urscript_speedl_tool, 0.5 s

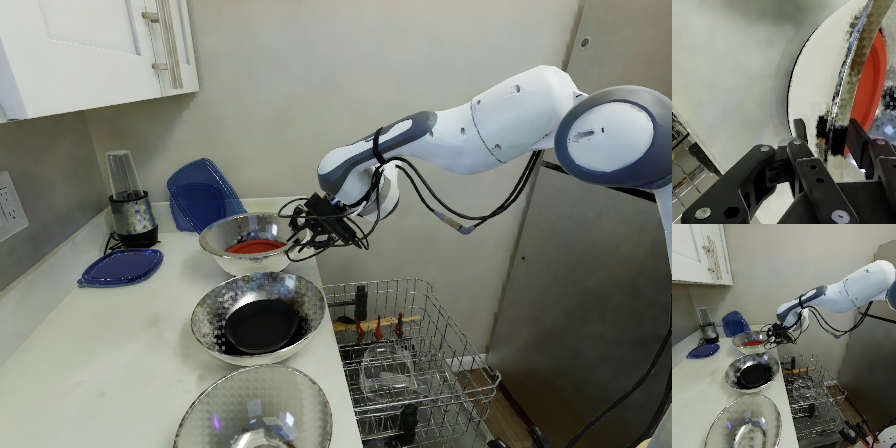R -100 403 773, -64 76 14, -74 -65 16, 36. Camera 505, 1 41 91, 100 -2 0

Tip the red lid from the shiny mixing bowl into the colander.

speedl(in_tool([0.000, 0.007, -0.008, 0.00, 0.00, -0.01]), a=5)
rq_move(254)
